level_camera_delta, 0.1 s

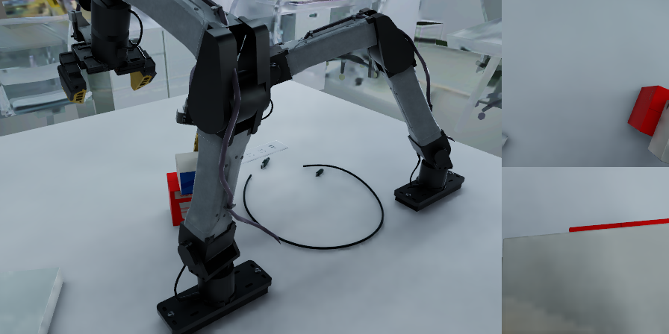R -104 443 831, -58 78 -24, -21 15 97, 94. L -254 263 762, -28 87 40, 79 -2 61, 94. Camera 589, 0 48 88, 100 0 0

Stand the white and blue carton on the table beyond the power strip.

R501505501502500500500 L500500500
